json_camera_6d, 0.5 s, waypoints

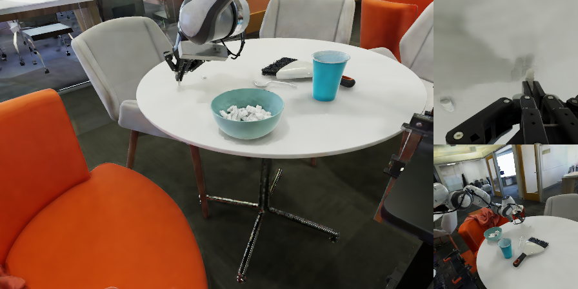R -120 -218 896, -32 58 75, -89 8 -44, 8. Camera 372, -7 -81 -58
{"arm": {"position": [-0.120, -0.218, 0.896], "rotation": [0.314, 0.809, -0.497, -0.894, 0.075, -0.442], "gripper": 0.008}}

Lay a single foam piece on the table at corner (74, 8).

{"arm": {"position": [-0.122, -0.212, 0.906], "rotation": [0.318, 0.815, -0.484, -0.896, 0.090, -0.436], "gripper": 0.019}}
